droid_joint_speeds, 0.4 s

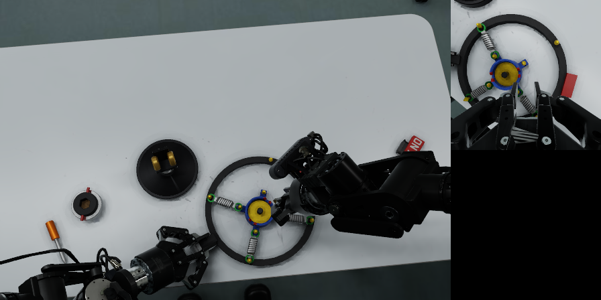R joints 91 -25 -32 99 -52 22 -19, 332 -126 80, 17 23 -96, 61 -79 -8, 28. L joints -50 27 27 -94 -61 -17 -15, 271 38 21, 34 -75 -57, 91 41 0, 21. Camera 159 14 1044, 28 -4 -96, -13 -99 0

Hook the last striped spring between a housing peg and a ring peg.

[-0.02, -0.27, -0.10, 0.09, 0.10, -0.01, -0.05, 0.63, 0.00, 0.00, 0.00, 0.00, 0.00, 0.00, 0.00, 1.00]
